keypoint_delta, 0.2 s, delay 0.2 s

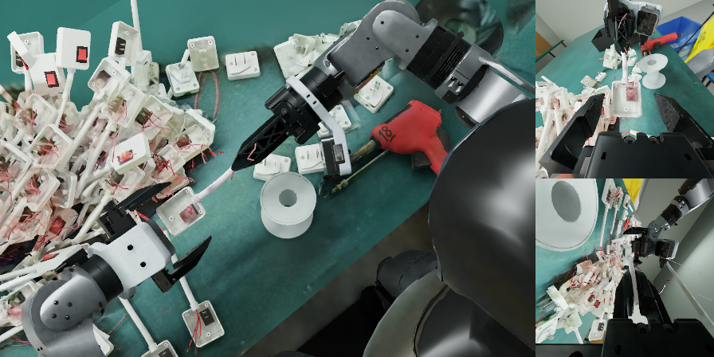R -37 641 244, -75 26 -61, 3 -91 -41, 5. L -98 665 190, 64 37 67, 58 34 -74, 71. Camera 770, -1 94 33, 100 1 0

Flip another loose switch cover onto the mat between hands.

R501502499500495499500503502 L498497500504500498497496504
